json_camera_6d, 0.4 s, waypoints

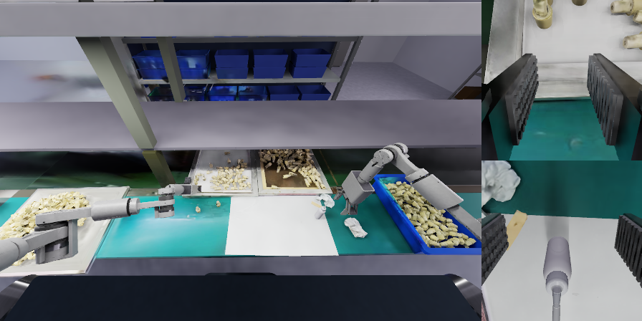R 461 211 761, 1 69 72, 2 72 -69, 68. L -247 148 866, 1 14 99, 100 1 -1, 32. Base. Camera 818, 0 -69 -73
{"right": {"position": [0.461, 0.211, 0.761], "rotation": [1.000, -0.016, 0.007, 0.016, 0.722, -0.692], "gripper": 0.068}, "left": {"position": [-0.247, 0.148, 0.866], "rotation": [0.016, -0.990, 0.144, 1.000, 0.015, -0.009], "gripper": 0.032}, "base": [0.000, 0.000, 0.000]}

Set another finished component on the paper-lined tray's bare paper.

{"right": {"position": [0.461, 0.211, 0.761], "rotation": [1.000, -0.017, 0.006, 0.016, 0.722, -0.691], "gripper": 0.070}, "left": {"position": [-0.229, 0.212, 0.817], "rotation": [0.018, -0.989, 0.147, 1.000, 0.017, -0.011], "gripper": 0.033}, "base": [0.000, 0.000, 0.000]}
